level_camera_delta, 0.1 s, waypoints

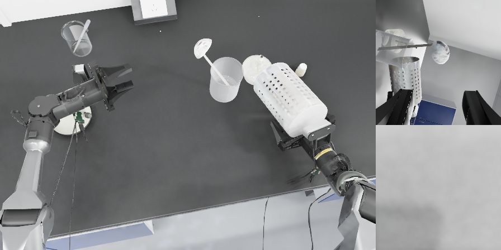R 296 915 405, -39 24 89, 91 -1 40, 99. L -151 781 457, 88 4 48, -7 -97 22, 42. Camera 990, 0 92 39, 100 0 0

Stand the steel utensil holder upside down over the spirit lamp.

R490500520503498501500 L500499499500500500499
